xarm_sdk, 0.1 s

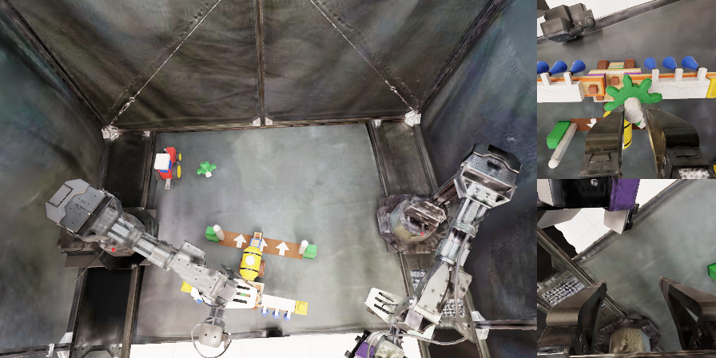R -270 -280 175, 0 1 -100, 56 83 1, 62. L -204 107 171, 0 0 -100, 22 98 0, 19. Camera -276 10 1033, 42 -2 -91, -5 -100 0
right.set_servo_cartesian([-269.8, -280.3, 175.5, 179.6, 0.0, 145.8])
right.set_gripper_position(805)
left.set_servo_cartesian([-203.7, 107.0, 170.8, -179.8, -0.2, 167.3])
left.set_gripper_position(254)

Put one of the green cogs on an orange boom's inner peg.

right.set_servo_cartesian([-269.7, -280.2, 175.6, 179.6, 0.0, 145.8])
right.set_gripper_position(819)
left.set_servo_cartesian([-201.9, 110.7, 163.9, -180.1, -0.1, 167.4])
left.set_gripper_position(5)
